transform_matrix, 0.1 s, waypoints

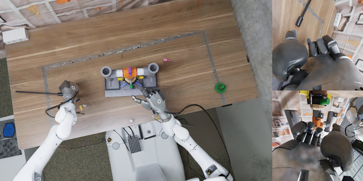R 478 -19 211, 71 65 -26, -58 35 -73, 61, tips -58 -124 241, -56 -200 240, -11 -127 172, 11 -127 167, 23 -134 139. L 576 363 75, 19 67 -72, 97 -25 2, 43, tips -76 138 220, -76 195 222, -32 148 127, -13 151 125, 2 166 111. Camera 290 20 1384, 16 -3 -99, -21 -98 0
right matrix: 0.389 -0.584 0.712 0.478 -0.671 0.350 0.654 -0.019 -0.631 -0.732 -0.256 0.211; gripper: 0.061; thumb: -0.058 -0.124 0.241; index: -0.056 -0.200 0.240; middle: -0.011 -0.127 0.172; ring: 0.011 -0.127 0.167; little: 0.023 -0.134 0.139
left matrix: 0.166 0.968 0.190 0.576 0.702 -0.251 0.667 0.363 0.693 0.022 -0.721 0.075; gripper: 0.043; thumb: -0.076 0.138 0.220; index: -0.076 0.195 0.222; middle: -0.032 0.148 0.127; ring: -0.013 0.151 0.125; little: 0.002 0.166 0.111

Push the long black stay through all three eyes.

right matrix: 0.387 -0.584 0.713 0.478 -0.672 0.351 0.652 -0.019 -0.632 -0.732 -0.256 0.211; gripper: 0.060
left matrix: 0.161 0.968 0.194 0.573 0.654 -0.252 0.713 0.368 0.739 0.012 -0.674 0.065; gripper: 0.042
